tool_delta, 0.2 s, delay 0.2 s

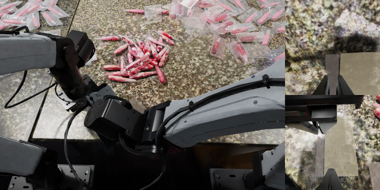R -106 483 243, -50 65 57, 75 0 66, 0. L -182 521 298, 1 100 2, 75 -3 66, 12. Camera 546, -1 84 54, 100 2 0

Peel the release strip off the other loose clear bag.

R500500500500500500500 L495491513505497500499
